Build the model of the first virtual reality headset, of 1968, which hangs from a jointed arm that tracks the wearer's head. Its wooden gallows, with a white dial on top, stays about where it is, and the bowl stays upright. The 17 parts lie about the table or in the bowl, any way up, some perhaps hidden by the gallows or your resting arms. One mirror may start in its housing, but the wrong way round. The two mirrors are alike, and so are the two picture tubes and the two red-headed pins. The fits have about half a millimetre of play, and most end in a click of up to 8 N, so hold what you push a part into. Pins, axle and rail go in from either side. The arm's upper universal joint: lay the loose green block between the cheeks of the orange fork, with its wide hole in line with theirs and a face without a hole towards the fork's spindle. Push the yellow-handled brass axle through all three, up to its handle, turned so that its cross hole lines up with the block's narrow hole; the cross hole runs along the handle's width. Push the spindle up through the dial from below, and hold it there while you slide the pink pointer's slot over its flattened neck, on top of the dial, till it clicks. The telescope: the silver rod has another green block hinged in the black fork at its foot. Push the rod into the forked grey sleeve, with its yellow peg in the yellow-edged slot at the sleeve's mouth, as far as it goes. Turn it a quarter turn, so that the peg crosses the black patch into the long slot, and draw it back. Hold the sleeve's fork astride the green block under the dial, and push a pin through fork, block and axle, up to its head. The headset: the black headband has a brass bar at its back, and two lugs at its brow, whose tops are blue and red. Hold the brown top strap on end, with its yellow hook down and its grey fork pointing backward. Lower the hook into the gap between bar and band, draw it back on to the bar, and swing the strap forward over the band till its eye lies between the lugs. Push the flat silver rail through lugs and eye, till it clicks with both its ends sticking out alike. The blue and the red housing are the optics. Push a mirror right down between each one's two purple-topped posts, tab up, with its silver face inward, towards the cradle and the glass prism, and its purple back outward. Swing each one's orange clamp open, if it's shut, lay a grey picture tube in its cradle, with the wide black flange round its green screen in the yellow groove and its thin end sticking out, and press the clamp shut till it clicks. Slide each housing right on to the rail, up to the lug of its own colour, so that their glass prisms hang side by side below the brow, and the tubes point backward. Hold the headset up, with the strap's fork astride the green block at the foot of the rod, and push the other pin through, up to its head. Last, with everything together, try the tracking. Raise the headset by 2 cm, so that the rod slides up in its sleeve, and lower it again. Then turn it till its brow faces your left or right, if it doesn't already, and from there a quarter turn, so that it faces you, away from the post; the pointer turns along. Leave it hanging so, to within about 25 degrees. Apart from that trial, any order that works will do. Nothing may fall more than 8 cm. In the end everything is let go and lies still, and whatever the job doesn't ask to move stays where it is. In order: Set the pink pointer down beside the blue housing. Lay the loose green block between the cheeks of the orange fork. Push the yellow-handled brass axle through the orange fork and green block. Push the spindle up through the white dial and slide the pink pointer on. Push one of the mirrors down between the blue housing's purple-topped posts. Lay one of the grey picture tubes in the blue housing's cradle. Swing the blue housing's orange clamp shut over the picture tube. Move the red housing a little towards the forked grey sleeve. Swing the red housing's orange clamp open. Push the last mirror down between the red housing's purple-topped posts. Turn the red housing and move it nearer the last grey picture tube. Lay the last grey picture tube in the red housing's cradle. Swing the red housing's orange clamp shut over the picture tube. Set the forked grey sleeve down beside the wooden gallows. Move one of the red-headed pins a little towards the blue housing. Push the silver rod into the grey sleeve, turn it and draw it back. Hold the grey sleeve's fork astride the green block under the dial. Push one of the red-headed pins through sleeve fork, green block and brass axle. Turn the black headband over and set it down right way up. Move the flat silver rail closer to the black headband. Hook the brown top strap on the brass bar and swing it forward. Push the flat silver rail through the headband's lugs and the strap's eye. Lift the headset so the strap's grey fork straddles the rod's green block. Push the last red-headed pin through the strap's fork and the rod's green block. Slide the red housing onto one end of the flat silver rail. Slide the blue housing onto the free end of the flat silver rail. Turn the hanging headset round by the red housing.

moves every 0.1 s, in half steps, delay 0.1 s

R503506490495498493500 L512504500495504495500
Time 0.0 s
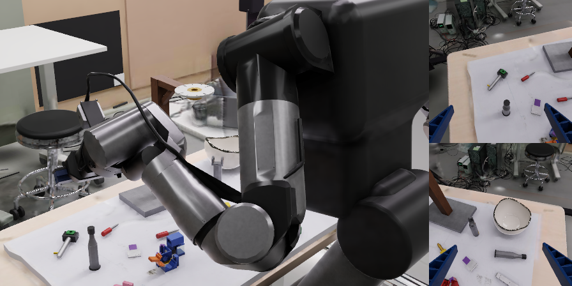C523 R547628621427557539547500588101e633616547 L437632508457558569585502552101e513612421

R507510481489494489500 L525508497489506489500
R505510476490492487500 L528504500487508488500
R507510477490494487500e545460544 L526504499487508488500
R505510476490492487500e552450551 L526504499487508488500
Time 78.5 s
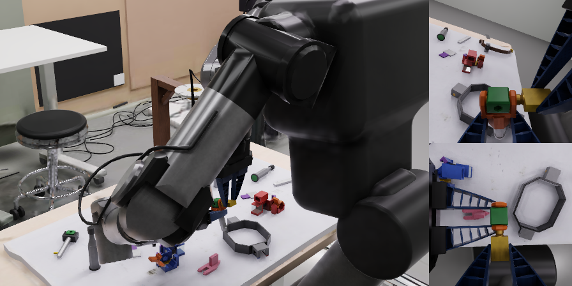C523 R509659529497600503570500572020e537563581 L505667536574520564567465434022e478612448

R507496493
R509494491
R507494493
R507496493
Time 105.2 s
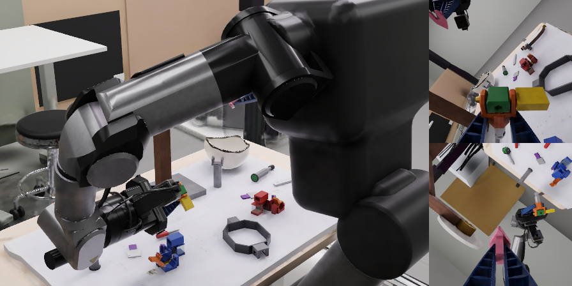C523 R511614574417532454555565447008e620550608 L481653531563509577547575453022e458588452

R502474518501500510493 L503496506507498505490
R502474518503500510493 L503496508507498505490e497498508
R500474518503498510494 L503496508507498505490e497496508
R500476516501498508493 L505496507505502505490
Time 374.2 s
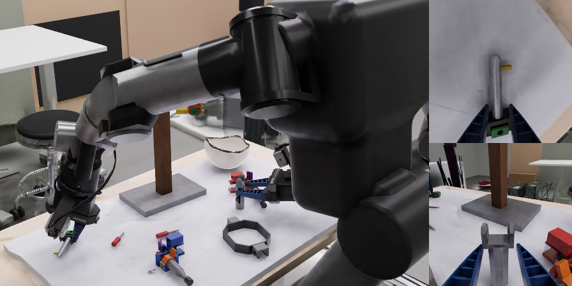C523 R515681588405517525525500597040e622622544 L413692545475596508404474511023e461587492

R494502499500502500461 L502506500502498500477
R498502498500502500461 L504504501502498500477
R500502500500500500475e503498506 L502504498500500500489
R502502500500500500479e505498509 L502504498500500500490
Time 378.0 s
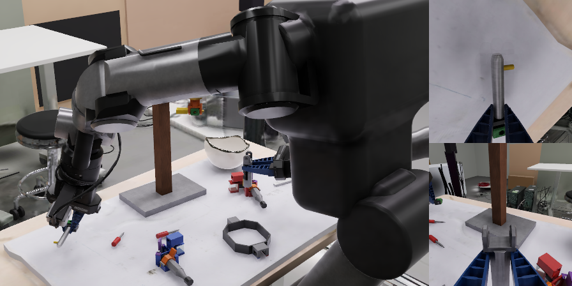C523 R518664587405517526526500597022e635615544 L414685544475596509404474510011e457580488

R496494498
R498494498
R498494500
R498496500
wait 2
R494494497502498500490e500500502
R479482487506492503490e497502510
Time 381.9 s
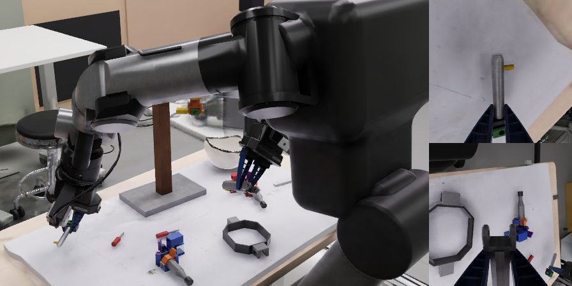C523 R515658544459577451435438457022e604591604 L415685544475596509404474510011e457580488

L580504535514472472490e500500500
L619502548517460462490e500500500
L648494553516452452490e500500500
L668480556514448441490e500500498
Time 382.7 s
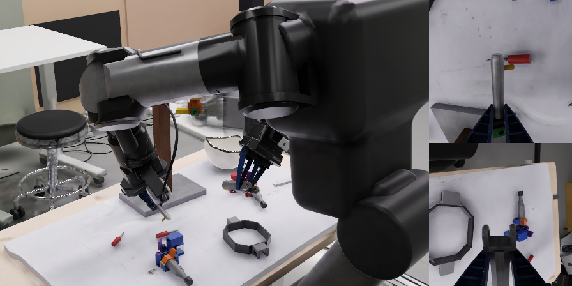C523 R515658544459577451435438456022e604591604 L474676564535591524427542446011e457580488

L628434521490468450490e500500498
L595448510491478463490e498500498
L554468503493488477490e500500498
L520488501497496492490e500500500
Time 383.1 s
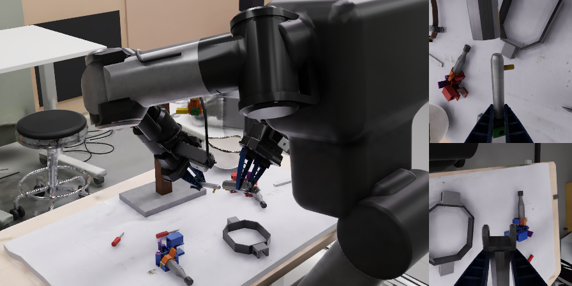C523 R515658544459577451435438456022e604591604 L494666567553581526450554433011e457580489

L504498501
hold
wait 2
L499500496500498500490
L499502494502496498490
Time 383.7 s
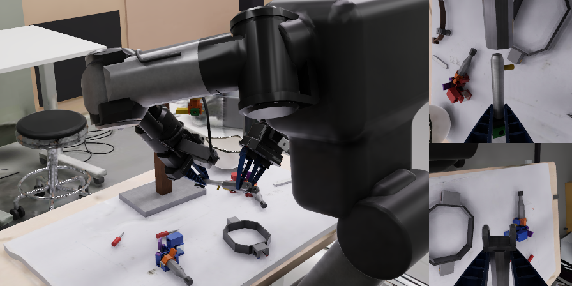C523 R515658544459577451435438456022e604591604 L495664567555579526452555432012e457580488

L499502492
L501502492
L505498495
L505498493
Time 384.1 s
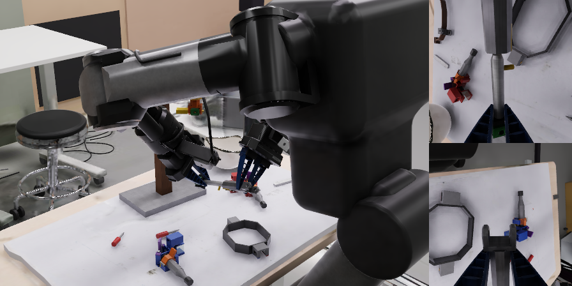C523 R515658544459577451435438456022e604591604 L496664566555579528454556432012e456580487

L503500492
L501500494
L505500493
L507500493
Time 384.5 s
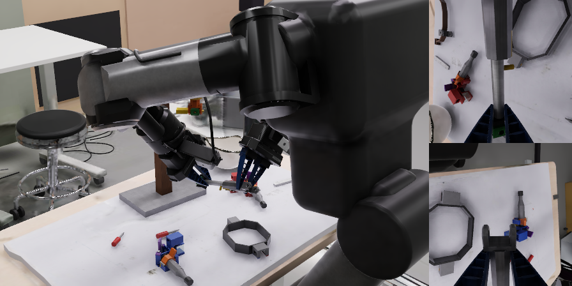C523 R515658544459577451435438456022e604591604 L497664565555579528454556431012e456579485

L507498491
L505498495
L505498495
L505498495
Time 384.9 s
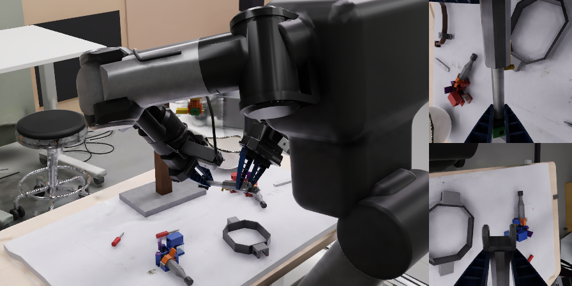C523 R515658544459577451435438456022e604591604 L498664563555579527454556431012e455579484

L507498493
L507498493
L504498497
L502500496
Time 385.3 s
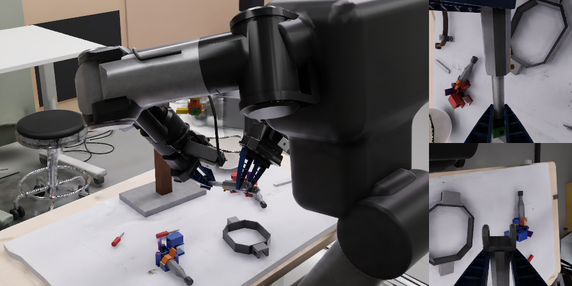C523 R515658544459577451435438456022e604591604 L499663562555579527454556431012e455578484

L505498495
L507498493
L507498493
L502498496
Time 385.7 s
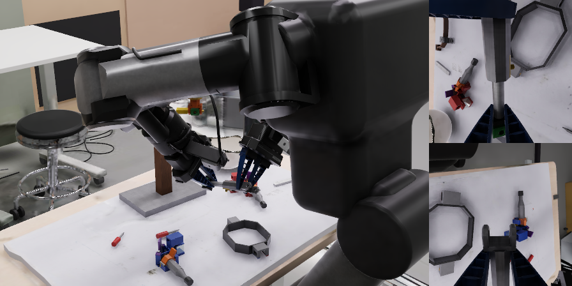C523 R515658544459577451435438456022e604591604 L500663561555579528454556431012e454578483

L502498496
L505498495
L505498493
L505498493
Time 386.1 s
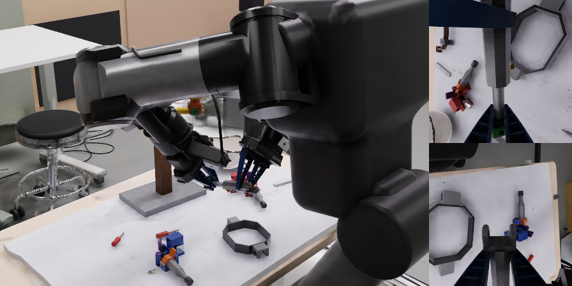C523 R515658544459577451435438456022e604591604 L501663560555579527454556431012e454577482

L502498496
L502498496
L505498495
L507498493
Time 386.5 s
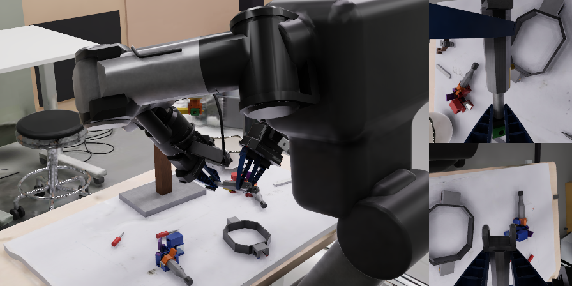C523 R515658544459577451435438456022e604591604 L502662559555579528454556431012e454577481

L507498493
L505498495
L503498494
L505498495
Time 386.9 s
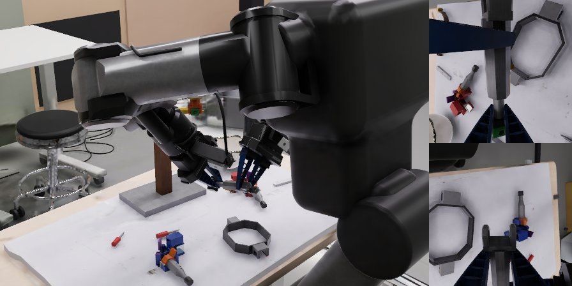C523 R515658544459577451435438456022e604591604 L503662558555579527454556431012e453576481

L505498495
L505498495
L502498496
hold
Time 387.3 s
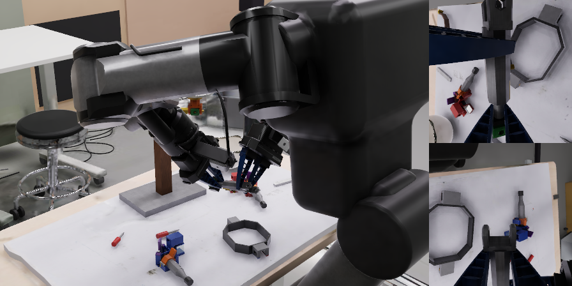C523 R515658544459577451435438456022e605591604 L504662557555579527454556431012e453576480

hold
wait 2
R500500500489504511490 L500500500509496491490
R498500500477508521490 L500500500521492480490
R500500500473512523490 L502502498524488473490
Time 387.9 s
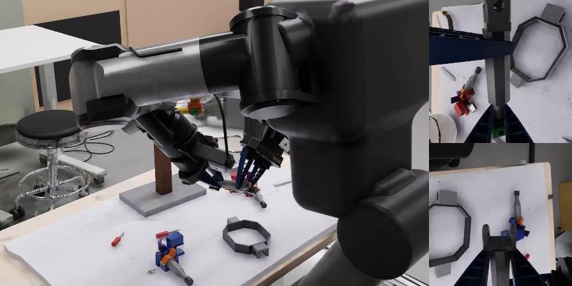C523 R515658543452569446440430463022e609592602 L504661557559573534458564436012e454579475

R500500500473512523490 L500502498524486473490
R500500502473512523490 L500502500524486473490
R500500502473514523490 L500502500524488473490
R500500502473514523490 L500504498524488471490
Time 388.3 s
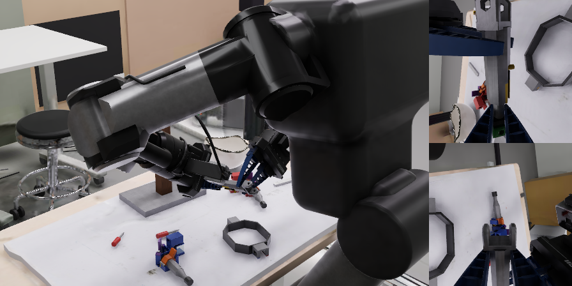C523 R514657543437549439452414481022e618597595 L504661557568553551475581447012e458591464

R500500500471512522490 L500504498524488471490
R498500500471512522490 L500506498522488473490
R498500502471514522490 L500504500522488473490
R498500502471512522490 L500504500524488473490
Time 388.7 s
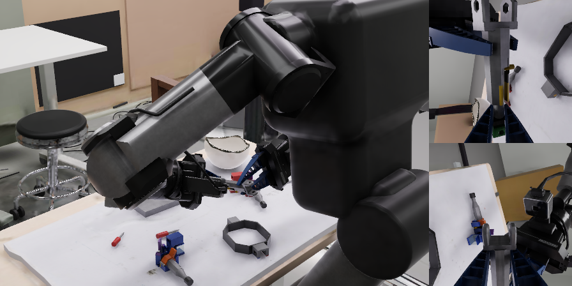C523 R514657543428528437466406498022e624607583 L504661557572533561493591460012e466602458

R498498502473512523490 L500504500524488473490
R498500502484508512490 L496504501512492483490
R500502500494502501490 L493506505501496494490
L493500505
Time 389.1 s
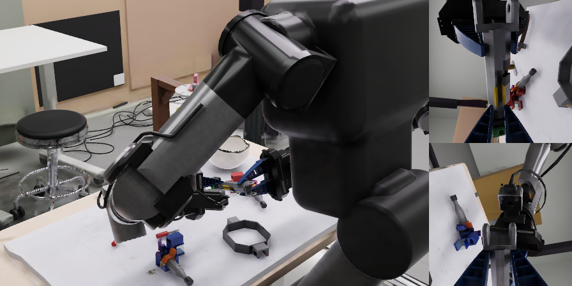C523 R514657543422510439477404513022e624614572 L504662557572515568508595471012e473611459

L493500507
L491500507
L491500509
L491502509
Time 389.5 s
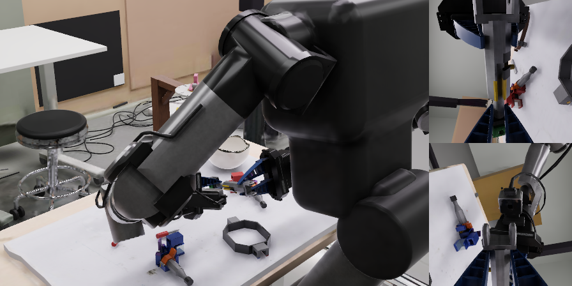C523 R514657543422510438477404513022e623614572 L503662558571515568508595471012e473611461

L493500505
L496500501
L498498502
hold
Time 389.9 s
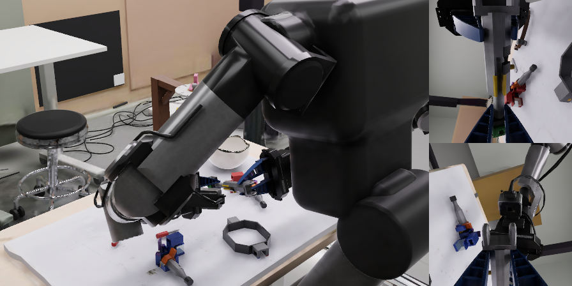C523 R514657543422510438477404513022e623614573 L503662559571515568508595471012e473611462

L498500502500500500514
L498500502500500500512
L498500500500498500509
hold
hold
